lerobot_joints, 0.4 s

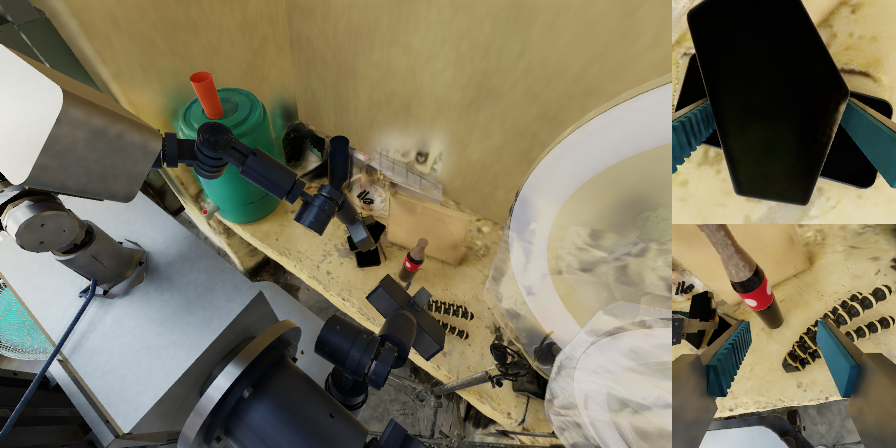R joints 93 -117 45 135 -46 -105 -159, 346 -285 752, 72 4 -69, -13 -97 -20, 46. L joints -153 -120 -144 -35 -70 43 -56, 489 -65 597, 35 -20 -91, -52 -86 -1, 77. Camera 38 -279 1427, 43 33 -84, 60 -80 0
{"right_j1.pos": 92.8, "right_j2.pos": -117.1, "right_j3.pos": 45.4, "right_j4.pos": 134.6, "right_j5.pos": -45.7, "right_j6.pos": -105.4, "right_j7.pos": -158.6, "right_grip.pos": 50, "left_j1.pos": -153.1, "left_j2.pos": -120.0, "left_j3.pos": -144.4, "left_j4.pos": -35.4, "left_j5.pos": -69.7, "left_j6.pos": 42.9, "left_j7.pos": -55.7, "left_grip.pos": 84}

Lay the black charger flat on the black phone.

{"right_j1.pos": 92.8, "right_j2.pos": -117.1, "right_j3.pos": 45.4, "right_j4.pos": 134.6, "right_j5.pos": -45.7, "right_j6.pos": -105.4, "right_j7.pos": -158.6, "right_grip.pos": 49, "left_j1.pos": -150.2, "left_j2.pos": -120.1, "left_j3.pos": -145.4, "left_j4.pos": -33.0, "left_j5.pos": -67.8, "left_j6.pos": 42.3, "left_j7.pos": -54.3, "left_grip.pos": 78}
